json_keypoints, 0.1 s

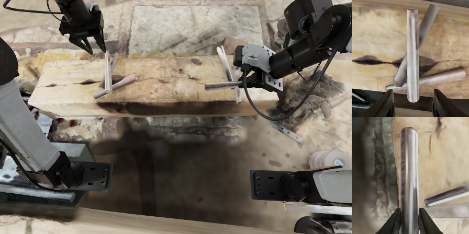R 276 -167 97, 0 50 -87, 100 -6 -3, 17. L 369 265 106, -21 -4 -98, 21 -98 -1, 38. Camera 47 2 533, 27 3 -96, 4 -100 -2
{"right": {"points": [275.5, -227.3, 201.3, 257.7, -166.3, 97.9, 294.4, -168.5, 96.8]}, "left": {"points": [394.5, 269.4, 223.4, 375.3, 236.8, 105.9, 363.3, 293.1, 106.4]}}

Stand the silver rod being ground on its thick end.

{"right": {"points": [251.5, -203.8, 230.8, 240.2, -156.2, 120.8, 260.1, -157.5, 120.0]}, "left": {"points": [394.4, 269.4, 223.6, 374.9, 237.3, 106.2, 363.1, 292.8, 106.6]}}
